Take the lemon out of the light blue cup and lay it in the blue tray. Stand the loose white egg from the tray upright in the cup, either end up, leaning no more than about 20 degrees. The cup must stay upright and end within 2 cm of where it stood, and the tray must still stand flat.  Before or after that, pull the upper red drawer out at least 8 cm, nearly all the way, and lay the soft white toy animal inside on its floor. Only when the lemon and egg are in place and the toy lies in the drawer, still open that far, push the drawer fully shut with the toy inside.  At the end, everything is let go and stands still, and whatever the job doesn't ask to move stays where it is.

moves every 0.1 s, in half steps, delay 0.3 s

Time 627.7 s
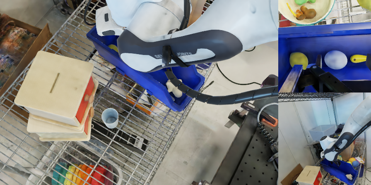C567 R504681363511599513576500435078e579560290

R498502502
R496502502
R496502502
R496502502
R496502502
R496502502
R498502502
R498502502
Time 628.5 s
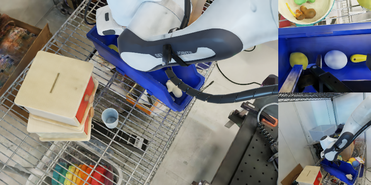C567 R504681363511599512576500435078e580560290

R498502502
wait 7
R496506498494502506500
R494514496487506509500
R486530491475516521500
R480546491464524530500
R478564491466524530500
R478576495470520526500
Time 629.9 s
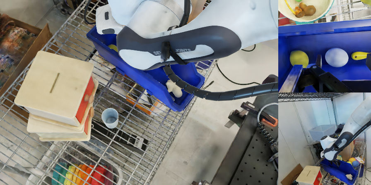C567 R502683362508599508574500433078e580561292

R478578495483512517500
R476576493491506510500
R476556493498502506500
R478536493
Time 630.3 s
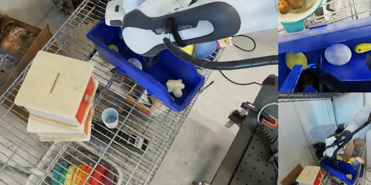C567 R501691361495599491566496425078e583567299

R482516499
R488504501
R490500501
R494500500
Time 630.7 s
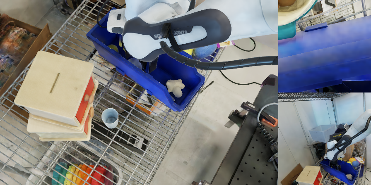C567 R500699359492599488564495424078e583573301

R494502500
R496502498
R496502498502500500460
R496502498502500500460
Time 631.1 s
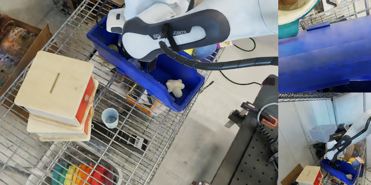C567 R499699360492599488564496424078e583574301

R498502498502500500460
R500502500502500500460
R502500500502500500460
R504502500500500498460
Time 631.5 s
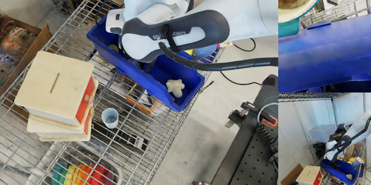C567 R498700360491599488564497424061e582574301

R506502498500500498460
R506502498
R506502498
R506502498
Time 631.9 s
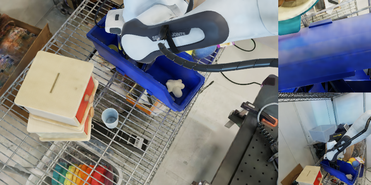C567 R498700360491599489565497424057e582574301

R506502498
R506500498
R506500498
R506500498
R506490500
R508480502
R512444505
R512408507
R514358509
R520320507
R523308487496508498490
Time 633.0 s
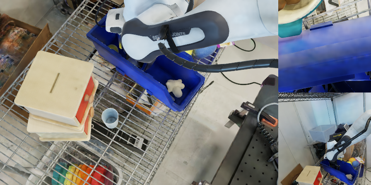C567 R498698361491599490564498424057e583573301

R524312465496518498490
R519344417496538494490
R513372375494556492490
R505412336495570490490
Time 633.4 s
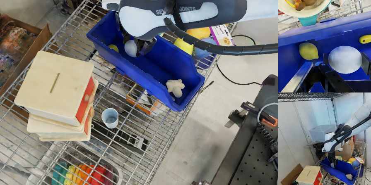C567 R498677364490599491563499423057e585562298

R500438316497578488490
R499468312501582490490
R499488312503584490490
R498500316502586492490
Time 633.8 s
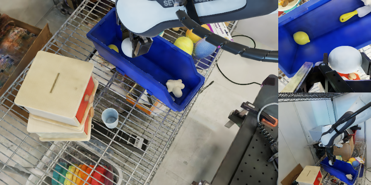C567 R496660349491599491541496409057e589547288

R498506320502586492490
R496512325504586492490
R494516329504586492490
R491530335504584492490
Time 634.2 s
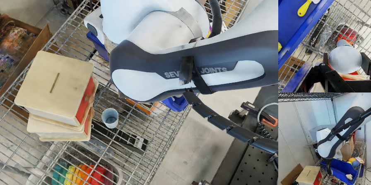C567 R493660321494600494500494400057e588537274

R491544341506584492490
R490562357506578492490
R487578371506572492490
R487600411506554494490
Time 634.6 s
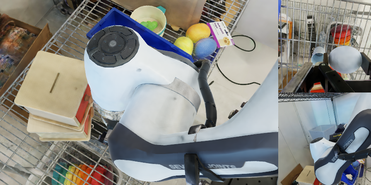C567 R491665294497600496457495410057e585535262

R487620445506538496490
R489622479504522500490
R488618497502512500490
R486596503502506500490
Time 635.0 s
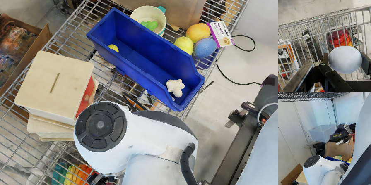C567 R490674275500600498431499427057e581537254

R480576501
R474554497
R474540495
R474526493
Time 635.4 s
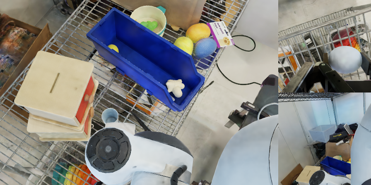C567 R492693273501600501425501434057e572546253

R476516491
R478508491
R478504491
R480502491498502502515
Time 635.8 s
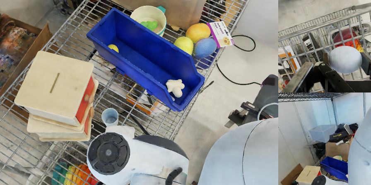C567 R491699274501600501425502434057e569551253

R481502489498502502515
R485502489498500502515
R491504489498500502509
R496490494
